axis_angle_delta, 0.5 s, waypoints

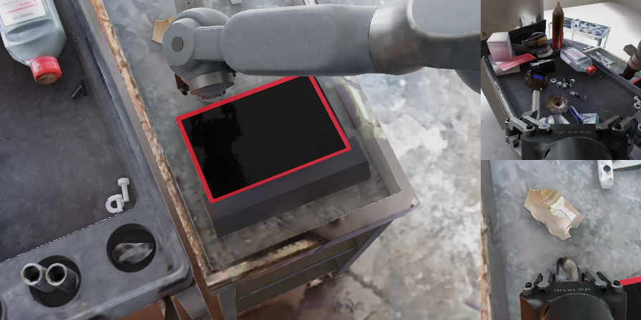R 560 -8 -165, 26 -4 -97, 3 -100 5, 35. L 291 455 174, 73 -33 -59, -38 -92 5, 102. Camera 79 25 865, 31 -6 -95, -18 -98 0

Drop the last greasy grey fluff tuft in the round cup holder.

right position: 0.1 0.3 0.8; rotation: 0.89 -0.45 0.02 0.5; gripper: 3.0
